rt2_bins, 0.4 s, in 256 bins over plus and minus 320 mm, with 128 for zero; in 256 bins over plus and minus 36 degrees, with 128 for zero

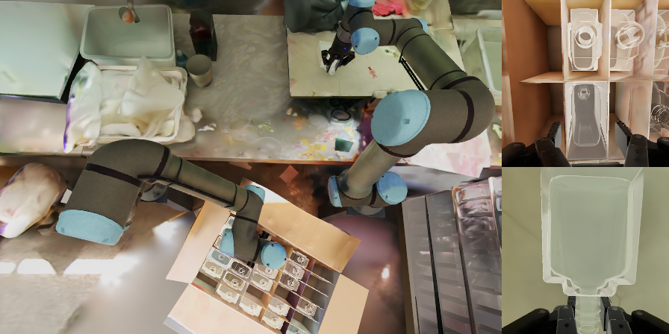R 522 -291 187, -3 0 -100, 2 -100 0, 27. L -237 0 11, 4 18 -98, -91 40 4, 62. Camera -218 11 1063, 30 2 -96, 6 -100 0

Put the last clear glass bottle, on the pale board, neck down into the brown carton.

0 131 128 136 127 132 128 254 128 126 137 127 128 128 0
